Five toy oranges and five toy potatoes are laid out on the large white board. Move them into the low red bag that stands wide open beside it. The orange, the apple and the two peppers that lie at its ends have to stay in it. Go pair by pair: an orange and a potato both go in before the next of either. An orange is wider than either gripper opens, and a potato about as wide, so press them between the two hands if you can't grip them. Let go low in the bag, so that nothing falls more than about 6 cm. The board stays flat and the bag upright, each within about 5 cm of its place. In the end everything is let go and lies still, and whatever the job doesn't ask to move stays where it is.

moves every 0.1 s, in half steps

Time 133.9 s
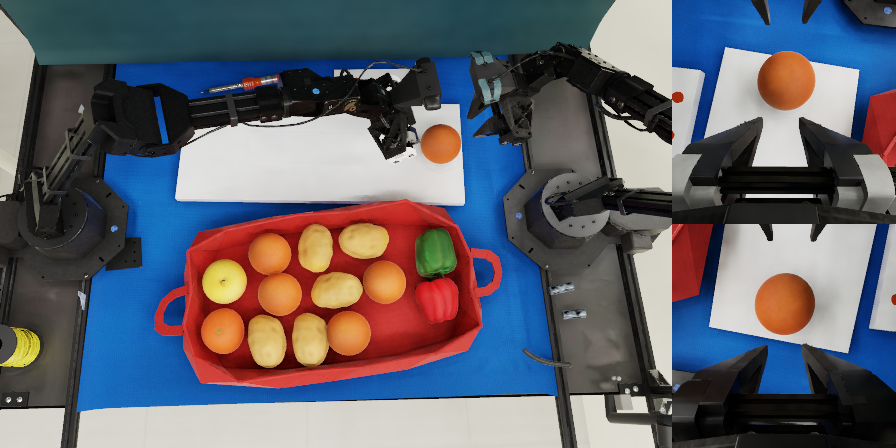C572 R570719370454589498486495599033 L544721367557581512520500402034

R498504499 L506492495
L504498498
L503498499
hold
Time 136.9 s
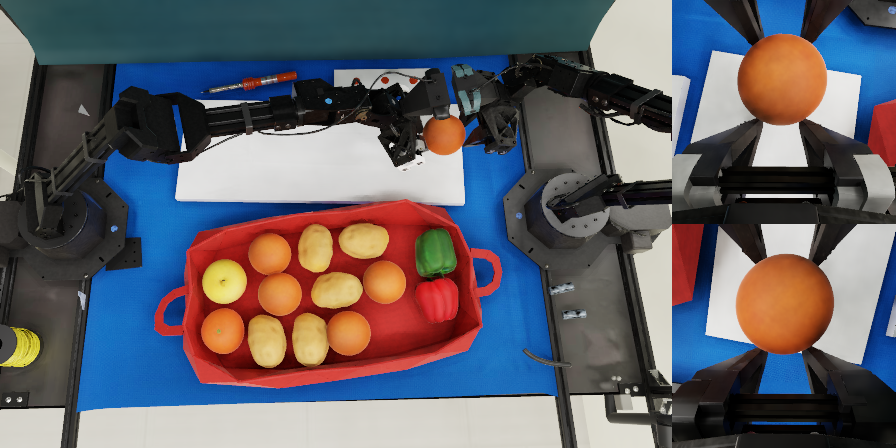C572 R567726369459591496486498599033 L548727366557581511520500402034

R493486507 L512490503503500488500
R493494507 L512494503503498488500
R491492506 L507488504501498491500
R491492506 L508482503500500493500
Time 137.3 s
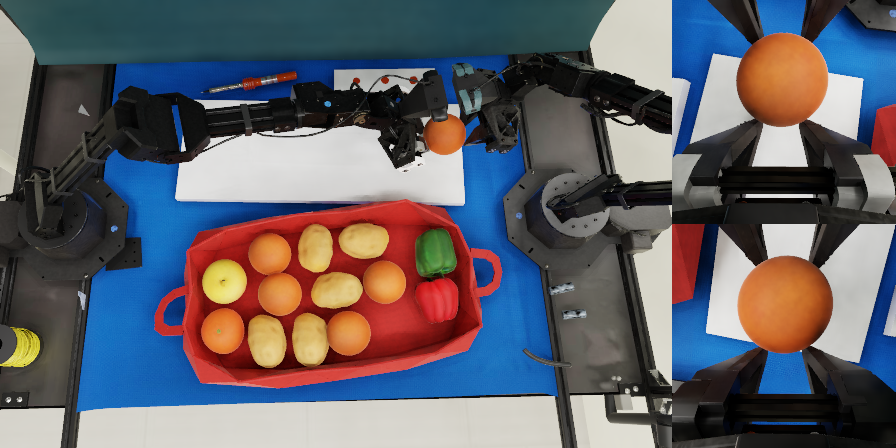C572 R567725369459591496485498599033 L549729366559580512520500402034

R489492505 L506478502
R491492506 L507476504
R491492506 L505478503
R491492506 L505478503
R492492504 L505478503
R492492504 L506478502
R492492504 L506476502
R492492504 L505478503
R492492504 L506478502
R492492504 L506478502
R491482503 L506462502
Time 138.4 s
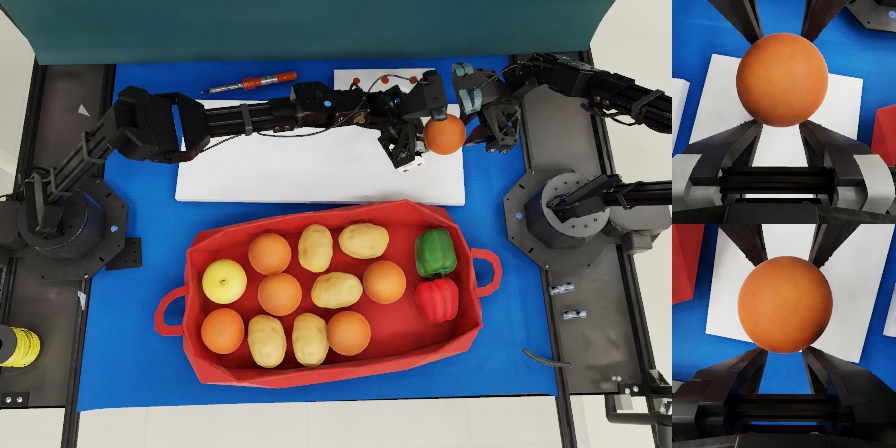C572 R567725369459591496485498599033 L549729367560579512520499402034

R489470502 L509446501
R486448493 L505416489
R485432480505500503500 L502390479503498495500
R472440435508498503500 L488406432506500495500
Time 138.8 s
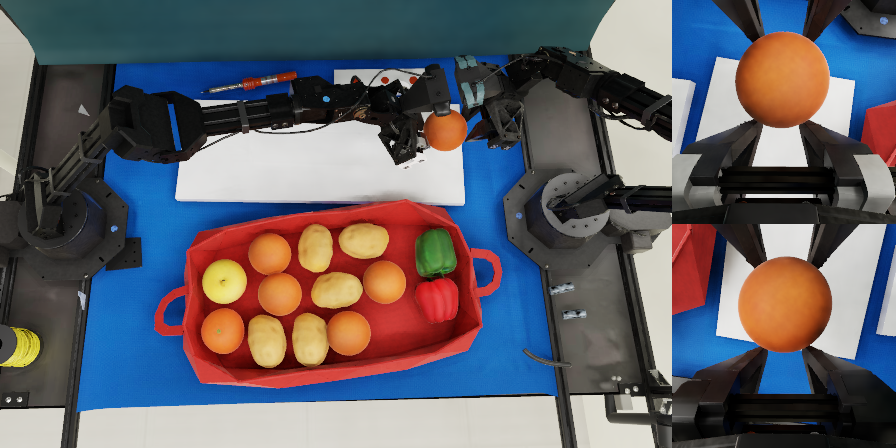C572 R565717367459591498488497599033 L548722365558580512521500402034

R460458395509496504500 L479432392509500494500
R453478369509494504500 L470454363509502494500
R451492358508492506500 L468468355509502494500
R452496361510492507500 L467472357511504495500
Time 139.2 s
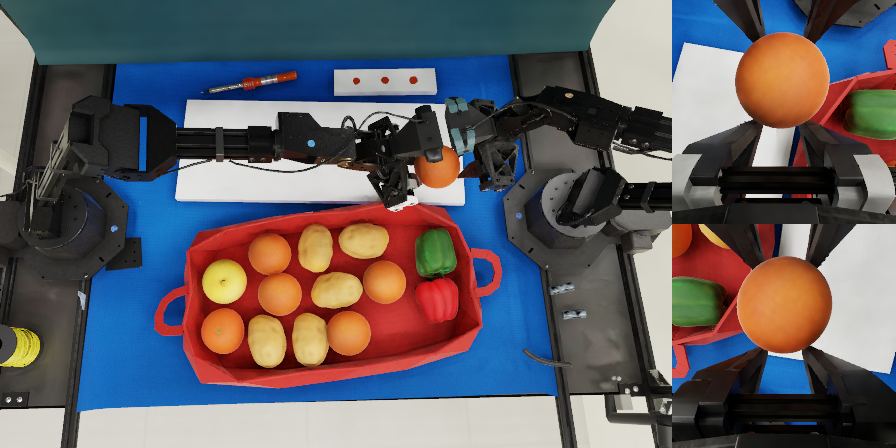C572 R559714344460592501488494599033 L542719342557581516522503403034

R451496365512494508500 L466474358511504495500
R452494368513494509500 L465472360512504496500
R450494371516492508500 L462474363512504496500
R448490378516492508500 L461476369511502498500
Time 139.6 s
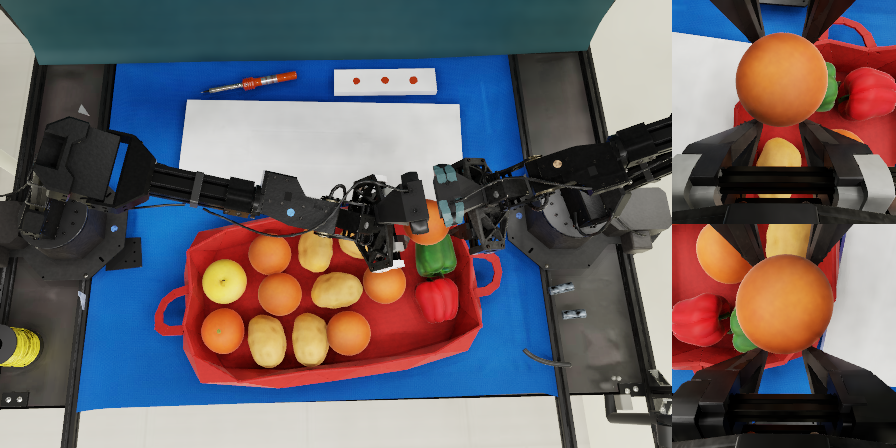C572 R553715319459591505487489599033 L535718317558580519521507403034

R446488384515494510500 L462478375511502498500
R449490393513496509500 L464484386512502501500
R450490399512496508500 L467486393510502500500
R454498411507496507500 L470498402508502498500
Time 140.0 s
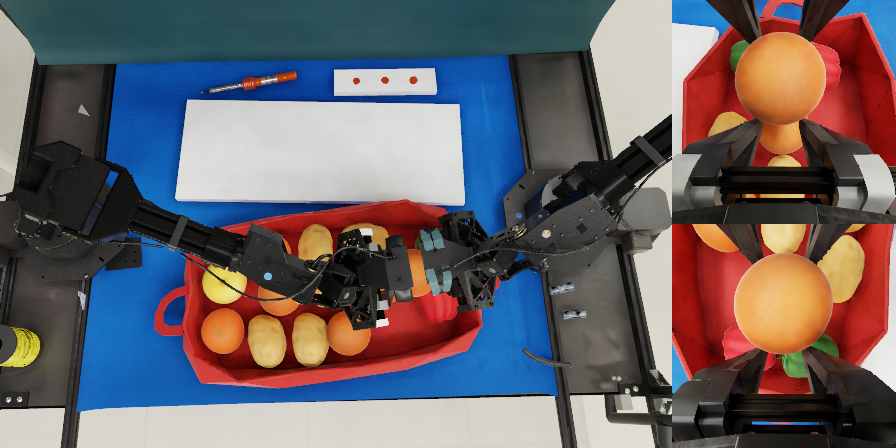C572 R547715299458590509485483598033 L529717296557579521520511403034

R460510417505498506500 L475506413
R464524432503500507500 L484528431
R468534444503500507500 L488546446
R475538466502498508500 L495556468
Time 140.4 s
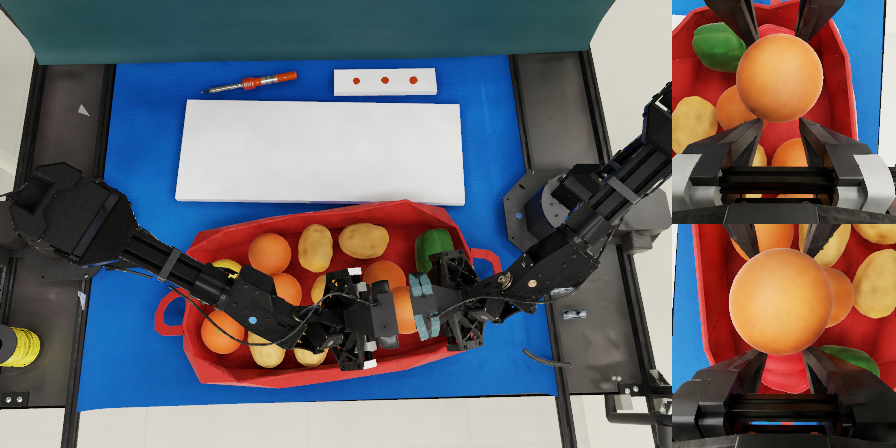C572 R544722287458590510485482597033 L525721282558578521520511403034

R479538478502498508500 L499558480
R481534489502498508500 L503556492
R484534502504500505500 L503554499
R487526508 L502544504
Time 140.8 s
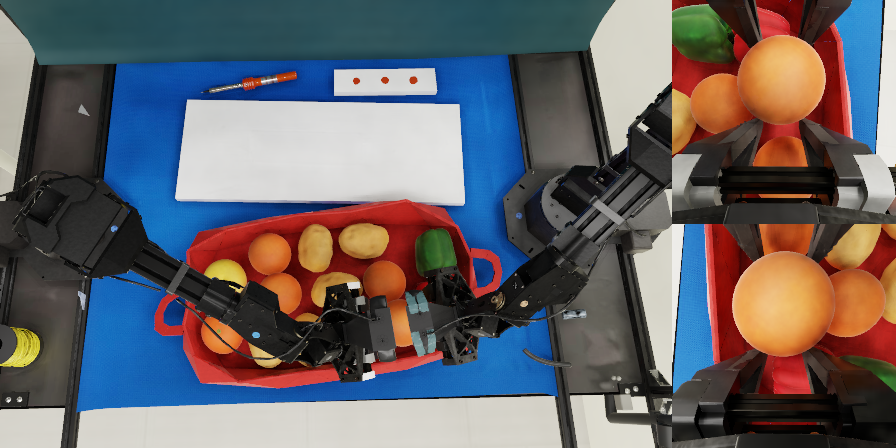C572 R543729283457590510485482597033 L525729279558578521520511403034

R488520511 L502536504
R494508513 L492526504
R503502517 L484516506
R510486517 L475502505
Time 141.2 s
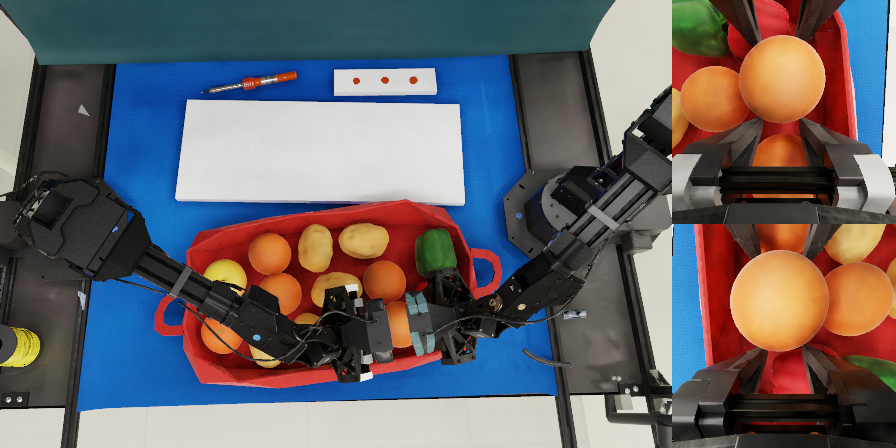C572 R544732284457590511486481597033 L524733279558579522520512403034

R517474514 L473484501
R510472510499498504500 L482474502
R503482507 L491482506
R497490508 L496490509
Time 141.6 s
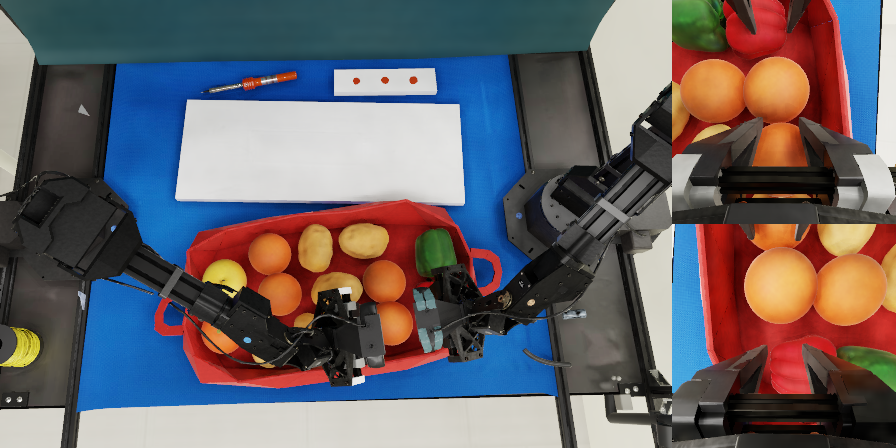C572 R546730284457590511486482597033 L521731278558578521519512403034

R494490508501498506500 L497492512
R496490507501498506500 L498492511
R496490507501498506500 L498492511
R496492507 L497494508
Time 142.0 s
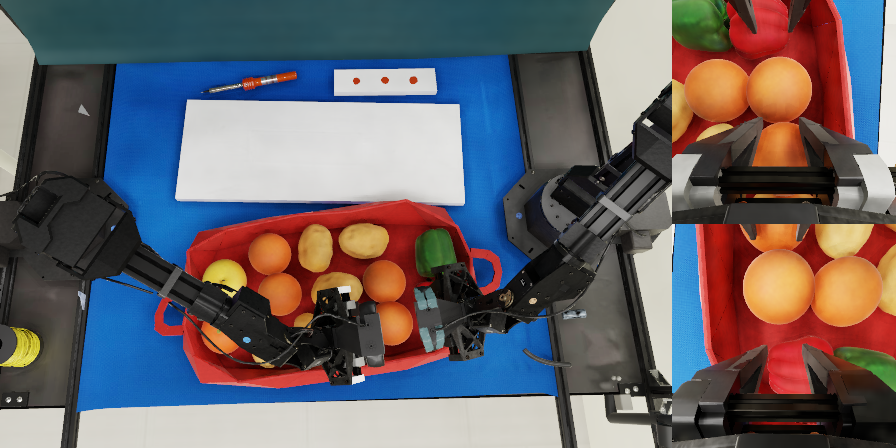C572 R546729285455589511485481597033 L521731279558578522520513403034

R497494505 L498496506
L499498504
hold
hold
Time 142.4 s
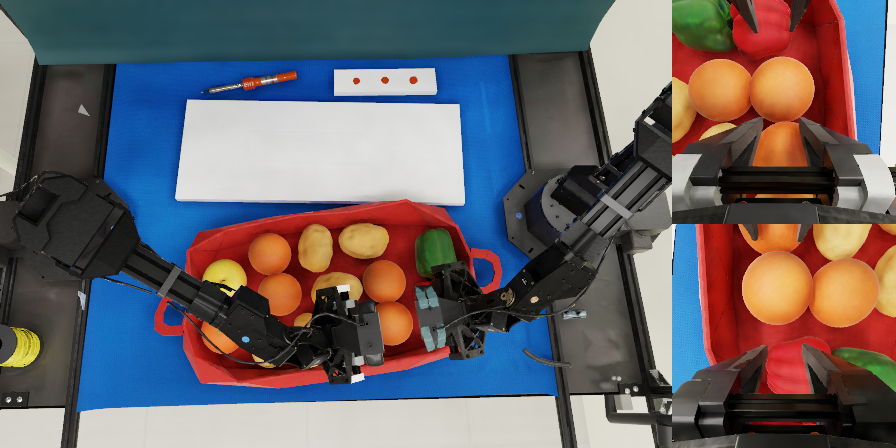C572 R545728285455589511485481597033 L521730279558578523520513403034

hold
R500478500 L500476500
R500454500 L500454500
R526420498494504508511 L473420496494504501511
R549396495488508514511 L451394493488508499511
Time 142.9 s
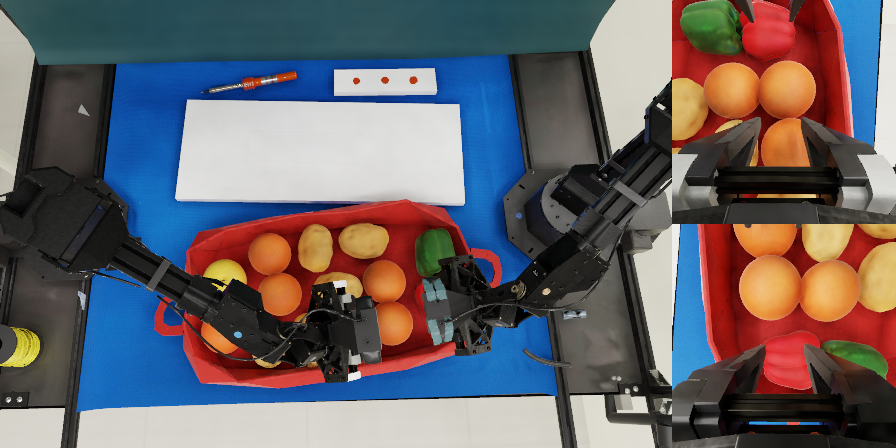C572 R548719286453588511489482598040 L518721280558579521519512403041

R572400491485508519519 L430400493486512500519
R581416495485508519514 L421420492486512500513
R566442499490506515512 L432450490489512502512
R548460501495504511506 L448468491492510502507
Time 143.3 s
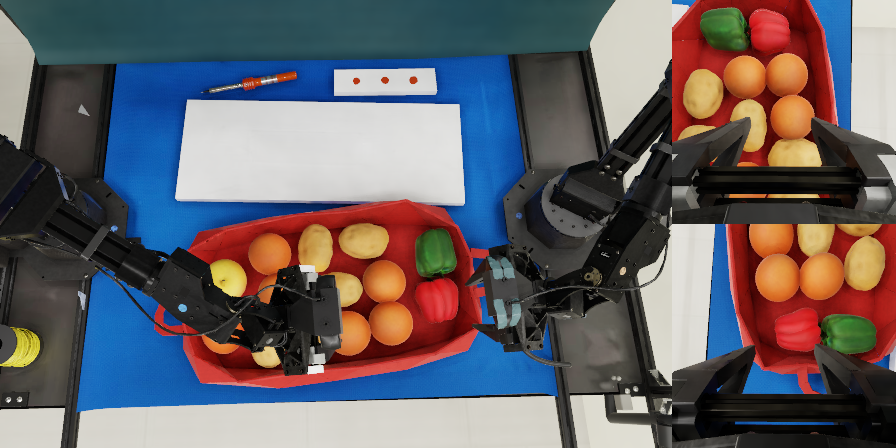C572 R559706285445583505495491599058 L507707279560579512514505401059

R525482502500502507500 L471492493496506502500
R510496500 L489504495
L497512493
L499512494
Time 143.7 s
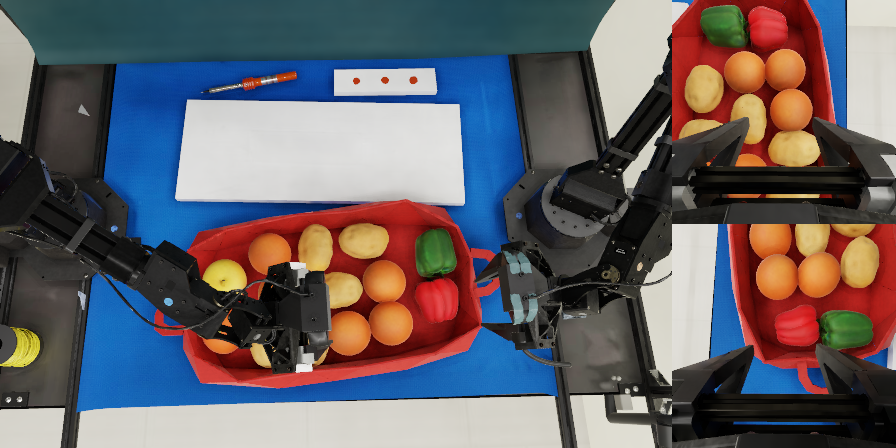C572 R562703285442581505497492600061 L504704279560580510512503401062

L499512494
L499512494
R502504497 L501510496
L499510497
L501508498
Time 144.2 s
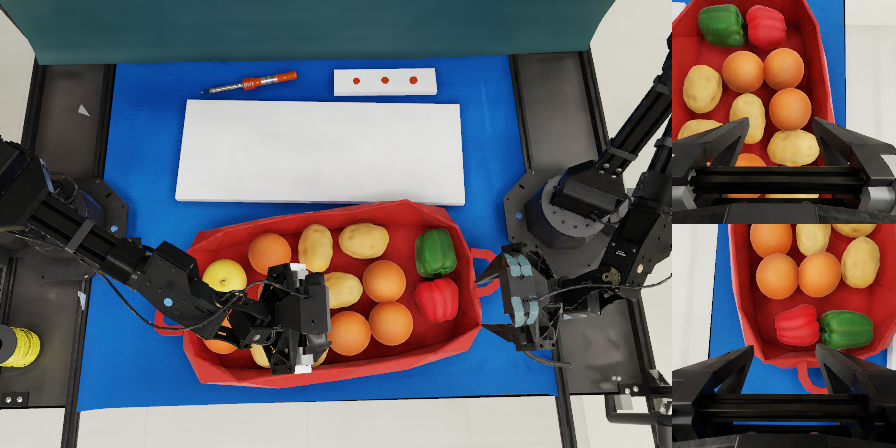C572 R562704285442581505496491600061 L503704279560580509511503401062

L501508498
L501508498
L501506498
hold
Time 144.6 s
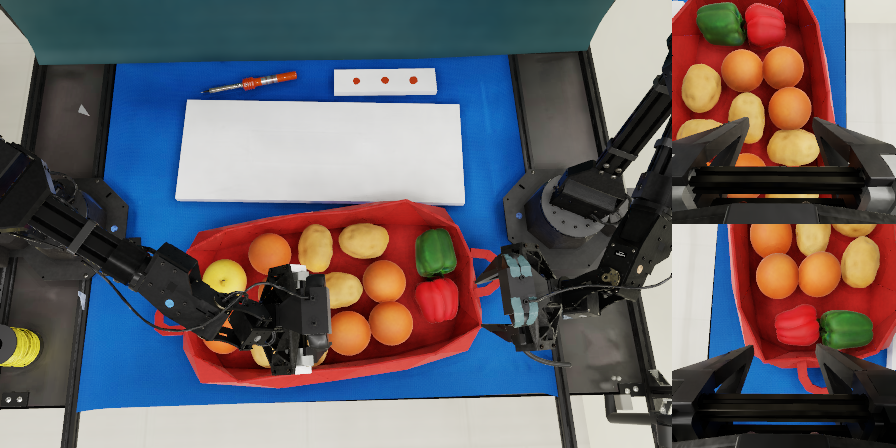C572 R562704285442581506496491599061 L503705278559580509511503401062

hold
hold
hold
hold
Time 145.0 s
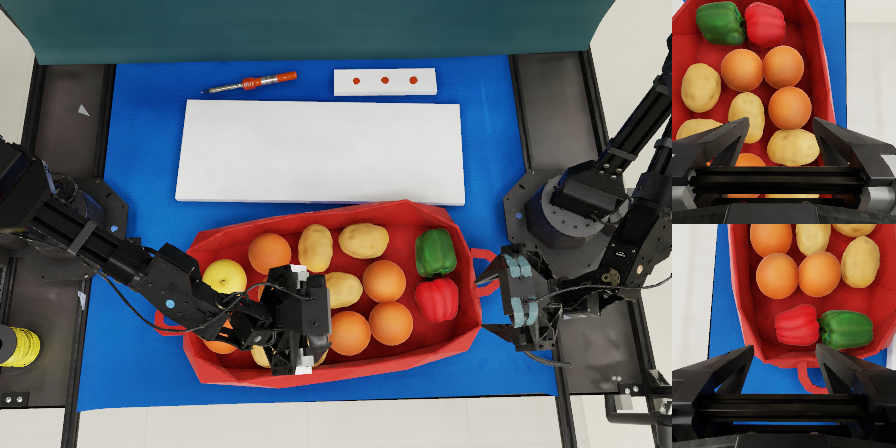C572 R562704285442581506496490599061 L503706278559580509511504401062

hold
hold
hold
hold
